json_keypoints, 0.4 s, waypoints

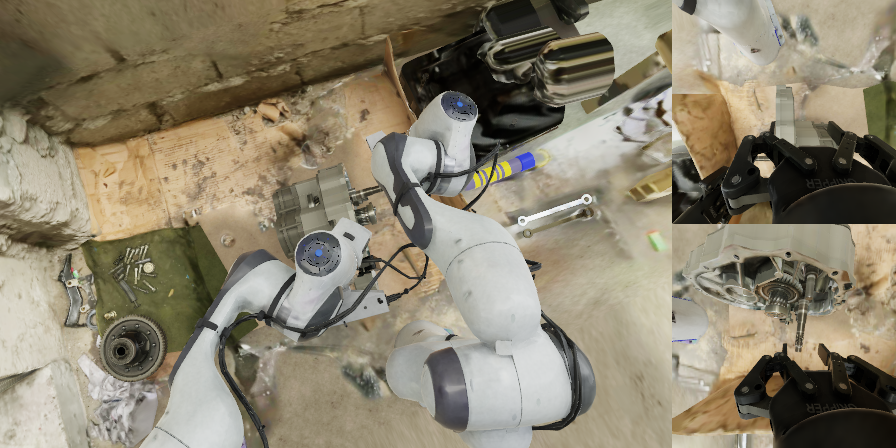R 412 -404 182, -6 27 -96, 99 -7 -8, 57. L 254 -201 262, -13 -11 -99, 19 97 -13, 88. Camera 247 -168 1318, 11 -6 -99, -44 -90 0
{"right": {"points": [419.8, -436.9, 297.2, 374.2, -401.4, 185.2, 450.6, -406.9, 178.8]}, "left": {"points": [270.4, -188.4, 380.0, 264.4, -148.3, 254.8, 244.2, -253.9, 268.9]}}

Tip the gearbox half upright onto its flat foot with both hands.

{"right": {"points": [425.4, -440.8, 282.2, 378.9, -391.9, 175.7, 453.9, -407.1, 164.1]}, "left": {"points": [270.3, -215.4, 345.8, 260.3, -176.3, 220.5, 240.7, -281.8, 235.9]}}
